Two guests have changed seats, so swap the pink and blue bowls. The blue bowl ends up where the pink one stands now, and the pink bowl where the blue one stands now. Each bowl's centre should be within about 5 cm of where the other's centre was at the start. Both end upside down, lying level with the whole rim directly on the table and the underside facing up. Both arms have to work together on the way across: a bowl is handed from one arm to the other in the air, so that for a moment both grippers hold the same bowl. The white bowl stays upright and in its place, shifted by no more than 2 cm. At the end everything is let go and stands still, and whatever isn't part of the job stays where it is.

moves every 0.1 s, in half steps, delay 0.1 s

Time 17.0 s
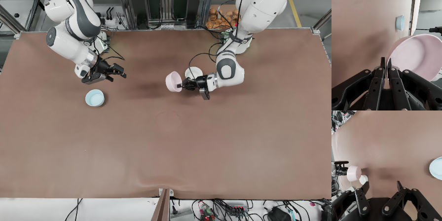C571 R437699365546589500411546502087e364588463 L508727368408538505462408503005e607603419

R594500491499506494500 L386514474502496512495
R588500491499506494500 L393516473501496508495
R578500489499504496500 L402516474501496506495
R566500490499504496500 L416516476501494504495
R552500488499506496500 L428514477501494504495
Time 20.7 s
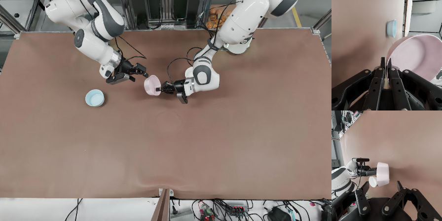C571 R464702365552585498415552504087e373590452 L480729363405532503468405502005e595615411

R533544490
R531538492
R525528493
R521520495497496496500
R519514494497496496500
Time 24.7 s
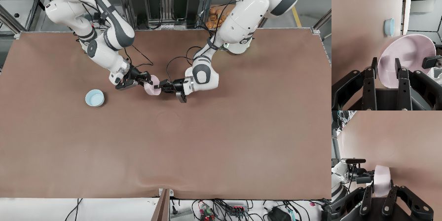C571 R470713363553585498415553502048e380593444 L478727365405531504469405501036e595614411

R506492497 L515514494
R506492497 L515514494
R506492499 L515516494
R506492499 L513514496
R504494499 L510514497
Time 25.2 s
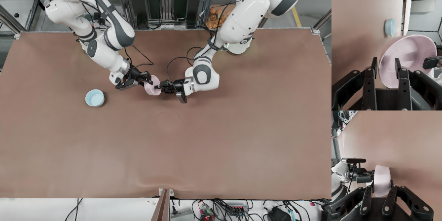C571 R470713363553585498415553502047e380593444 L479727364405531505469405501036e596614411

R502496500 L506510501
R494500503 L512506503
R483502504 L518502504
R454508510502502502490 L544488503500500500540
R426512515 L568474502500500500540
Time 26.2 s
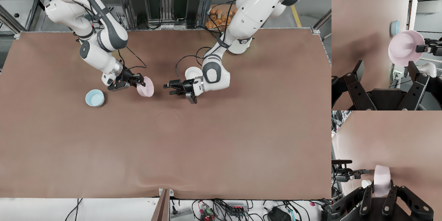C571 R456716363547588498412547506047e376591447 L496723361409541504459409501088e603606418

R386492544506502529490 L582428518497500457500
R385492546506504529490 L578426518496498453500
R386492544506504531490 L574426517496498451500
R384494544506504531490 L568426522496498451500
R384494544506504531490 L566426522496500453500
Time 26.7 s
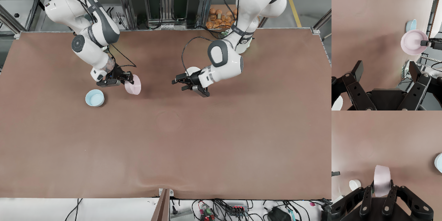C571 R438716368530595501405530509047e370589455 L510711362426567504433426502088e609595436

R384494544506504531490 L558434519495500459500
R384494542506506531490 L552442517496498463500
R386494542506506531490 L544452516498498469500
R388494543506504533490 L528470518500500480500
R388494543506504533490 L516484518501502490500
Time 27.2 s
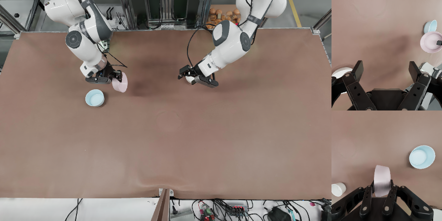C571 R419716373511599506402511514047e366588461 L520700362445584501416445503088e613591448

R390494543504504533490 L508496517
R390496543504504533490 L504500517
R388496543504504533490 L502500514
R390496543504504533490 L500498514
R390494541504504533490 L499496512
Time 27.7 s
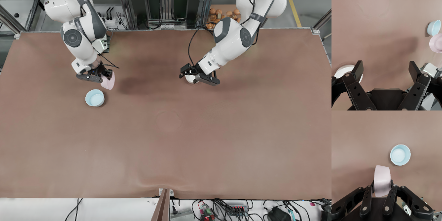C571 R403716378494599510402492517047e365588466 L521699363447585501415447503088e614590450

R390494541504504533490 L498496514
R392494541504504533490 L499496512
R390496541504504535490 L499496508
R390498541504504535490 L499496506
R392498541504504533490
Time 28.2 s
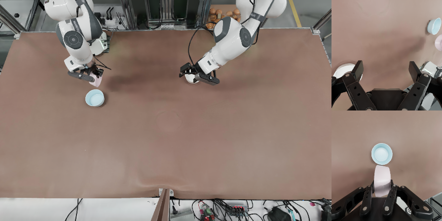C571 R385717383475596515406473520047e365588468 L521699364447585502415447503088e614590451

R392498541504502533490
R390498541504502533490
R392498541504502533490
R392500541504502535490
R392500541504502535490
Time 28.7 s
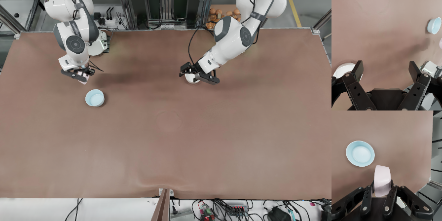C571 R367718388458588520414454521047e366588469 L521699364447585502415447504088e614590451

R394502539506502533490
R396506540506504533490
R397510538508504533490
R399514538508504533490
R401520536510502533490
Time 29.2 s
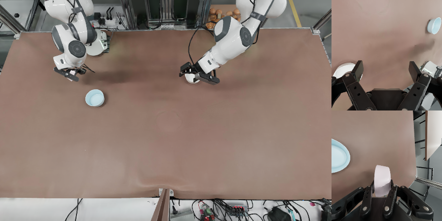C571 R348718394442578523425437523047e366588468 L521699364447585502415447503088e614590451

R401526536510502533490
R403530534512504534490
R405536535512504532490
R407540533512504532490
R409542533512504532490
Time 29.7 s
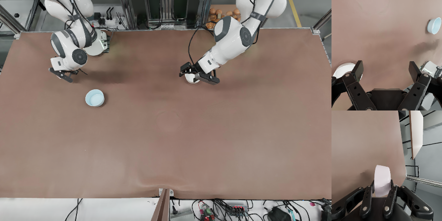C571 R329722399427562528442422522047e366589458 L521699364447585502415447503088e614590451

R413552532511504526490
R418558530510502519490
R424558527510502513490
R443548519507502509490
R458548513505500505490
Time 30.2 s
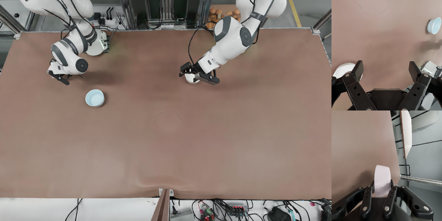C571 R316729404421552532453414521047e364590445 L521699364447585502415447503088e614590451

R469546506
R475546505
R477542507
R479538507
R481534506
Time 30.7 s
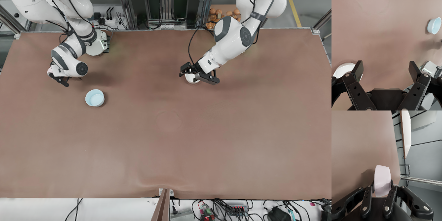C571 R312735405420550533454413520047e361593436 L521699364447585502415447503088e614590451

R481532506
R483528506
R485528506
R485530506
R487526506
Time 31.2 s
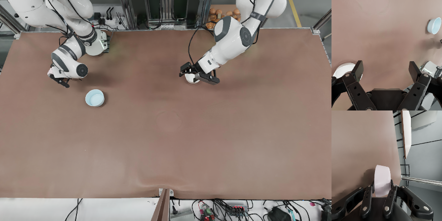C571 R310738405420550533454413520047e360595432 L521699364447585502415447503088e614590451

R489522507
R489516507
R489514505
R491510505
R495508505
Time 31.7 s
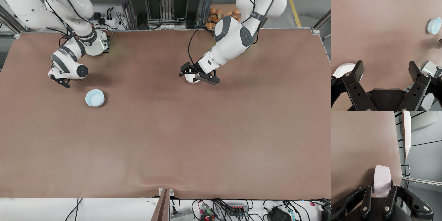C571 R309741406420550533454413519047e359596430 L521699364447585502415447503088e614590451

R498504502
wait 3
R500500500
R500502500
R502506500
R502510500
R502512502
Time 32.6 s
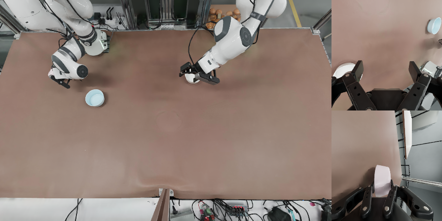C571 R309742406420550533454413519047e359596428 L521699364447585502415447503087e614590451

R500512500
R500512500500500500540
R500514500500500500540
R504518499500500500540
R506522499500500500531
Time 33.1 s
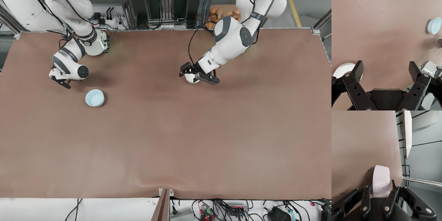C571 R309743406420550532454413519063e358597427 L521699364447585502415447503087e614590451

R515522496502500500518
R521520491502500500505
R536512484
R549504480
R561472479500500500483
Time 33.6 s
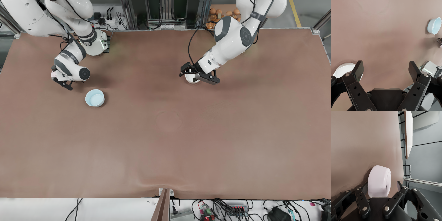C571 R311747404420551532453414519088e359599424 L521699364447585502415447503087e614590451

R565442480502502502483
R564410472499500492484
R563386463498494480500
R558388457494490465500
R556400458491488457500
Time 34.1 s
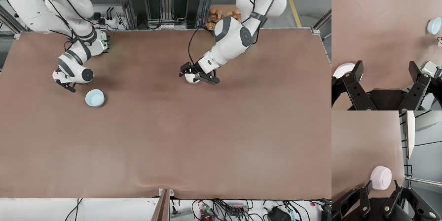C571 R321741397423555532449416520070e362596429 L521699364447585502415447503087e614590451

R557424465488486450500
R558444473489486446500
R558460473489486444500
R558468469489486444500
R559476465489484446500
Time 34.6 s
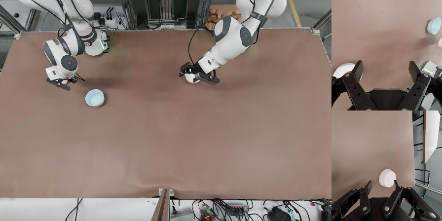C571 R331730385444580521422440520070e363589452 L521699364447585502415447503087e614590451

R561480463489484446500
R563484461489484446500
R567486460489484444500
R570490456487484446500
R574490453487482446500
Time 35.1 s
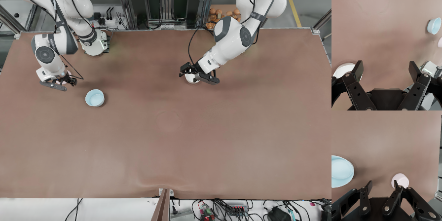C571 R341730376473596512406472517070e362588458 L521699364447585502415447503087e614590451

R575494451487482446500
R577500449487482446500
R573508447488484448500
R567518450490484454500
R554520456492486465500
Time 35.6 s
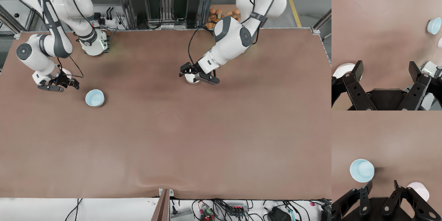C571 R351730368503600503401503511070e360588456 L521699364447585502415447503087e614590451

R545526461493488475500
R540526467495490479500
R540522473496492483500
R535518476496492485500
R533514476496494487500
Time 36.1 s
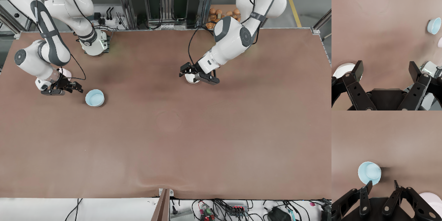C571 R355735364517599501402517507070e359590449 L521699364447585502415447503087e614590451

R531512478495494489500
R529512479497494492500
R528512481497494492500
R526510483497494494500
R524504485497496494500
